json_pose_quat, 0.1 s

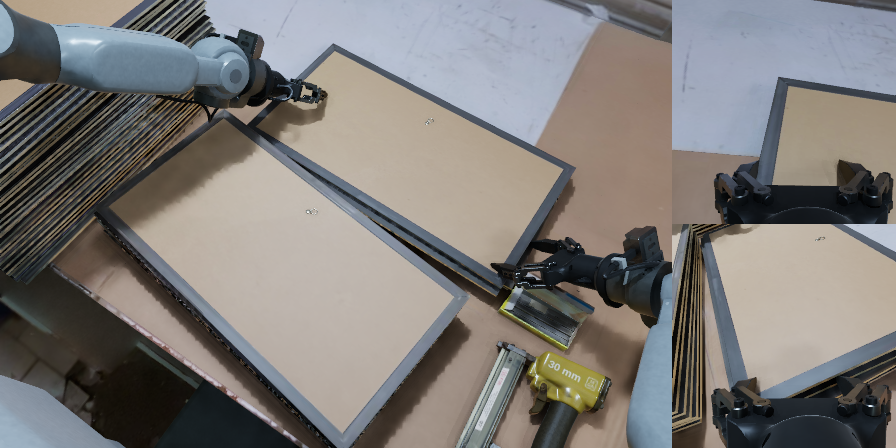R 646 -269 52, 17 70 -70, 90 -40 -18, 89. L 774 244 54, 72 -8 -69, 3 -99 15, 89. Camera 178 -203 823, 41 25 -88, 54 -84 0
{"right": {"position": [0.646, -0.269, 0.052], "rotation": [0.278, -0.791, -0.471, -0.274], "gripper": 0.089}, "left": {"position": [0.774, 0.244, 0.054], "rotation": [0.063, 0.918, 0.045, 0.389], "gripper": 0.089}}

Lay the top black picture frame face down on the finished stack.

{"right": {"rotation": [0.277, -0.790, -0.472, -0.275]}, "left": {"position": [0.772, 0.241, 0.051], "rotation": [0.062, 0.920, 0.041, 0.384]}}
